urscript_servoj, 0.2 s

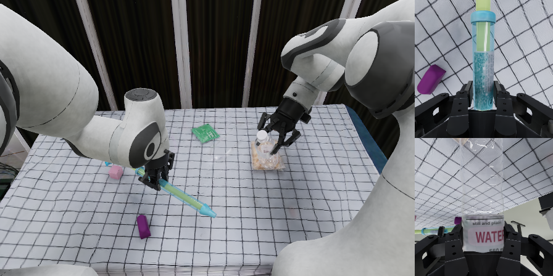R joints -29 26 21 -107 20 90 -13, 472 -219 173, -52 56 -65, -73 -68 0, 46. L joints 5 -3 -25 -154 -3 152 -118, 389 112 102, 0 0 -100, 83 -56 0, 28. Camera -89 -33 759, 71 0 -70, -1 -100 -1
servoj([-0.5111, 0.4536, 0.3640, -1.8679, 0.3552, 1.5795, -0.2267]) # right
rq_move(116) # right
servoj([0.0944, -0.0500, -0.4448, -2.6896, -0.0448, 2.6470, -2.0674]) # left
rq_move(171) # left

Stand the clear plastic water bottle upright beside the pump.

servoj([-0.5934, 0.5324, 0.3328, -1.8283, 0.4167, 1.4083, -0.2672]) # right
rq_move(236) # right
servoj([0.0669, -0.0009, -0.4941, -2.6349, -0.0056, 2.6307, -2.4502]) # left
rq_move(254) # left
